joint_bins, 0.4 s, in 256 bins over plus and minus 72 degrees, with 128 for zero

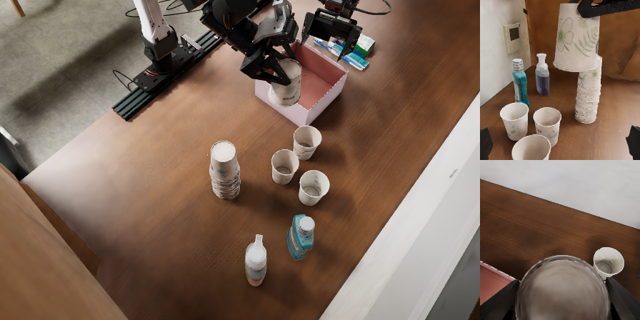R joints -7 83 81 -36 -24 -19, 419 -231 324, 75 32 -58, 40 -92 1, 54. L joints -23 111 62 47 53 1, 407 -69 250, 25 -97 -1, -97 -25 2, 92. Camera 665 -661 871, -30 35 -89, 76 65 0

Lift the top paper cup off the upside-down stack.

138 134 131 128 121 122 128 128 128 128 128 128 128 247
